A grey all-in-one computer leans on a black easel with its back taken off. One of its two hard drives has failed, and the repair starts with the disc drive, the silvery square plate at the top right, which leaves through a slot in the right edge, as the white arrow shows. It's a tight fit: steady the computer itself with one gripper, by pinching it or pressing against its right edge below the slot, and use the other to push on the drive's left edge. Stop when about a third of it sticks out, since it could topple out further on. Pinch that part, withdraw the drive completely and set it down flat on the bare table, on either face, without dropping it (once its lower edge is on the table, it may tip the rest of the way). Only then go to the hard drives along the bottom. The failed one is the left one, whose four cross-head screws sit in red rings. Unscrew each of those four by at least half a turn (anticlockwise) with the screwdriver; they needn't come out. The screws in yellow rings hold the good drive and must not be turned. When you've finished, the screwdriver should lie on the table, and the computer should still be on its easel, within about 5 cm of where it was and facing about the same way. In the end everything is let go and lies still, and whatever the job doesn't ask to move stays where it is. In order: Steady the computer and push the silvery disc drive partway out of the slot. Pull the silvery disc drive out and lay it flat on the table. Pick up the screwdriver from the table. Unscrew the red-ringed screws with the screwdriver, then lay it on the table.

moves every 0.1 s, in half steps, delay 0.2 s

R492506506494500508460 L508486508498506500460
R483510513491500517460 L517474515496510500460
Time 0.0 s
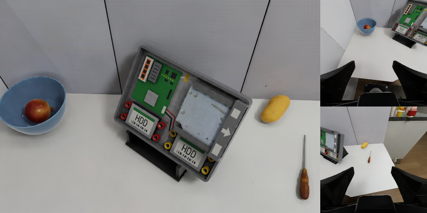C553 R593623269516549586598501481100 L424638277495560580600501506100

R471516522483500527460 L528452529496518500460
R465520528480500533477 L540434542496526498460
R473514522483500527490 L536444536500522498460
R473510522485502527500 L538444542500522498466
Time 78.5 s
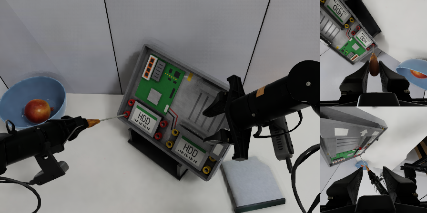C553 R525629335443580522493521403052 L454647351549559564420560506024

L484478461535546548490
L496492472550566569490
L499488478541554556490
L495478478522532529490
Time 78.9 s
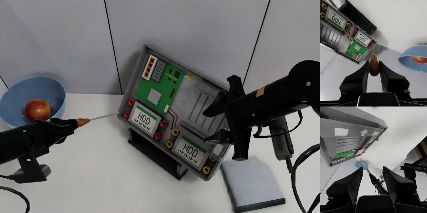C553 R525629335443580522493521403052 L449642347549558565413536533024

L495480482504512508490
L499486488500506502490
L502492492
L502494492
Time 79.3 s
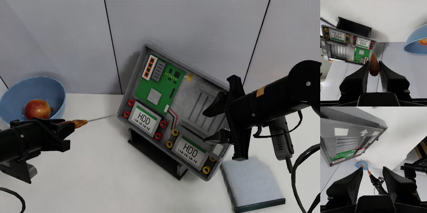C553 R525629335443580522493521403052 L449640345550559564414521547024

L502494492
L502494492
L502496494
L500498496
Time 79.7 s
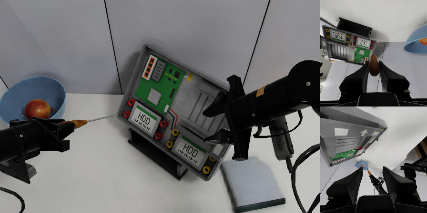C553 R525629335443580522493521403052 L449640345550559563415521548024

hold
hold
hold
hold
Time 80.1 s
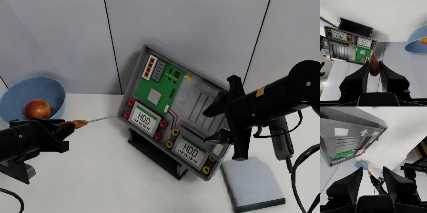C553 R525629335443580522493521403052 L449639344551559563415521549024

L475496483500500504490
L450490467499500510490
L458494470498500508490
L456512466497500512490
L448526463495500516490
L435534455495500518490
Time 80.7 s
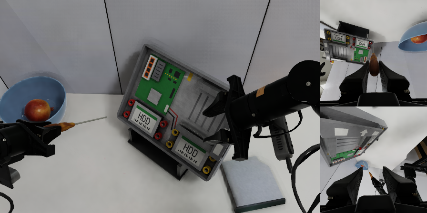C553 R525629335443580522493521403052 L442637340548561564414517548024

L452528467495502516490
L458536464495504514490
L454544460495504516490
L445554455495504518490
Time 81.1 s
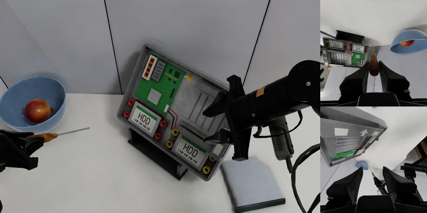C553 R525629335443580522493521403052 L432641335541566563412510547024

L460544466497502514490
L470552468497504512490
L474564465497504510490
L472572465497504510490
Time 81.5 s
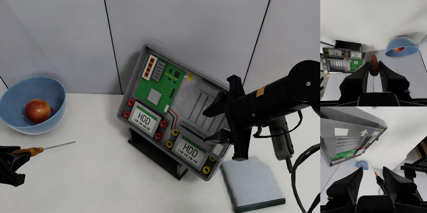C553 R525629335443580522493521403052 L425647330537570562412504547024

L479570477498502506490
L487566489
L485568481
L480572469
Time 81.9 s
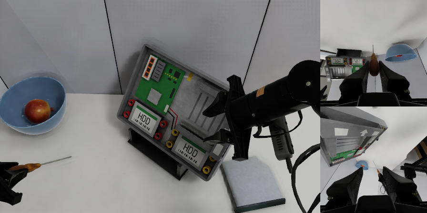C553 R525629335443580522493521403052 L421657324535572560414500550024

L474576459
L474578455
L478586455496498502490
L483590455
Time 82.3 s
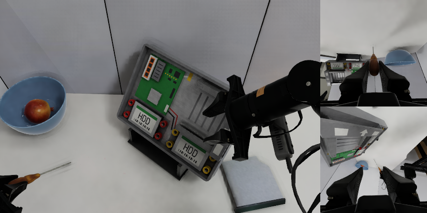C553 R525629335443580522493521403052 L418666320535571561413500550024

L490566468
L492564472
L493562474494498500490
L495564474494500500490
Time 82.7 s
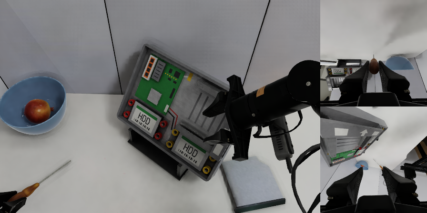C553 R525629335443580522493521403052 L415676315535571562413499550024

L497558476492500500490
L499552478492498500490
L503546480492498500490
L503540482492498498490
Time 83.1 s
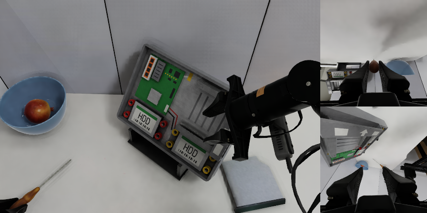C553 R525629335443580522493521403052 L414683313535570562414499550024

L505536482492498498490
L505534482492498498490
L505534482494500498490
L505534482494500498490
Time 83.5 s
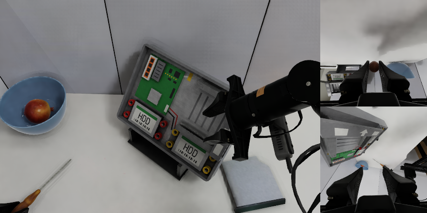C553 R525629335443580522493521403052 L413687313535571562413499550024

L505530484494500498490
L507522486494500498490
L509516487494500498490
L509514487494498498490
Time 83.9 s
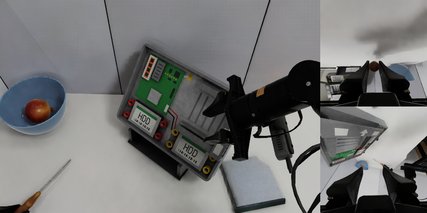C553 R525629335443580522493521403052 L413690312535571562413499550024

L509514487494498498490
L509514487494498498490
L507512490494500498490
L506510492
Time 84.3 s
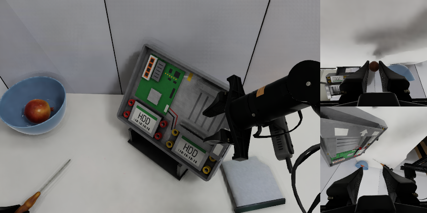C553 R525629335443580522493521403052 L413690312534571562413499549024

L504508492
L504504494
L504502496
hold
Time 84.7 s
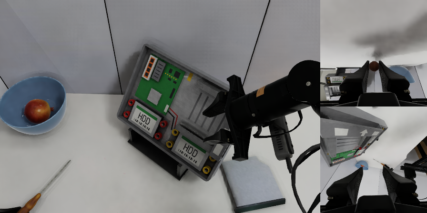C553 R525629335443580522493521403052 L413691311534572560413500549024

hold
hold
L500498502500500500527
L500498502500500500527
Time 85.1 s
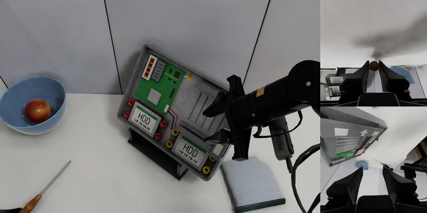C553 R525629335443580522493521403052 L413692310534572560413500549024

L500498502500500500520
L502496504
L502496504
L500496504
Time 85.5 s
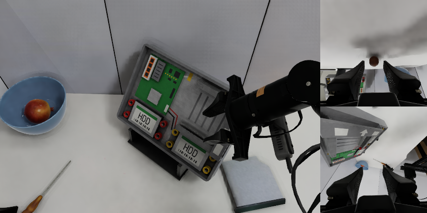C553 R525629335443580522493521403052 L413692310534573560413500549049

L500496502
L500496502
L500496502
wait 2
L500480502
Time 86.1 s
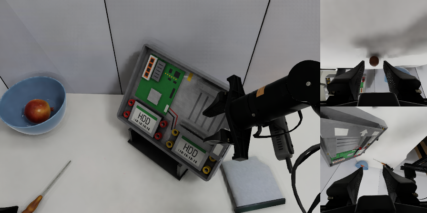C553 R525629335443580522493521403052 L413692310534573560413500549049

L500460502
L498430498
L498410492
L495396486
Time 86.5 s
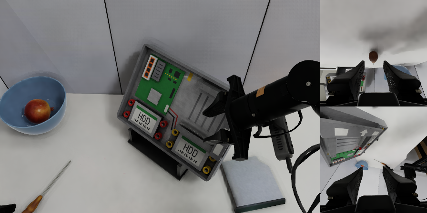C553 R525629335443580522493521403052 L413688310533573560413500549049

L489388485
L487404487
L487424489
L490456495
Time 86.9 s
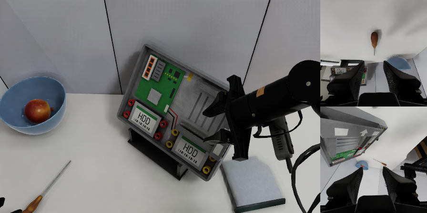C553 R525629335443580522493521403052 L413671308534573560413500550049

L490478499
L490490503
L488492505
L488494505
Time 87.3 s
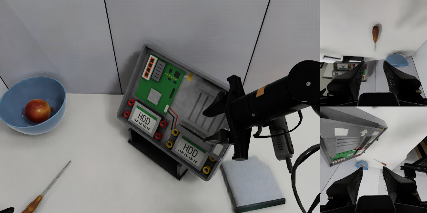C553 R525629335443580522493521403052 L413664307535573559414502550049

L488494505
L492494502
L494496502
hold
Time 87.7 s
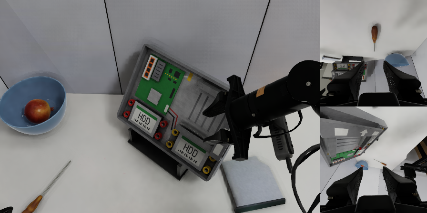C553 R525629335443580522493521403052 L412663307535573559413501550049

hold
hold
hold
hold
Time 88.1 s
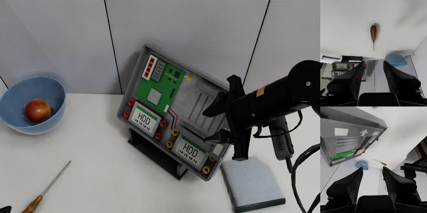C553 R525629335443580522493521403052 L411663307534573560413500550049

hold
hold
hold
hold
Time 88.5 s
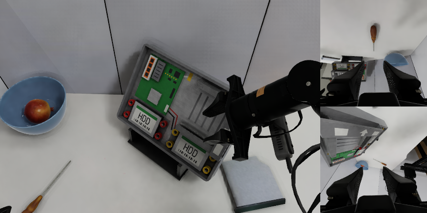C553 R525629335443580522493521403052 L411663307534573560413500550049

hold
hold
hold
hold
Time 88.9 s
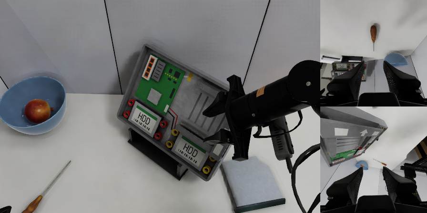C553 R525629335443580522493521403052 L411663307534573560413500550049

hold
hold
hold
hold
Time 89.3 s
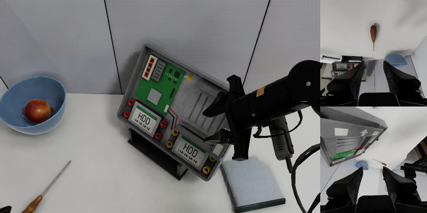C553 R525629335443580522493521403052 L411663307534573560413500550049

done
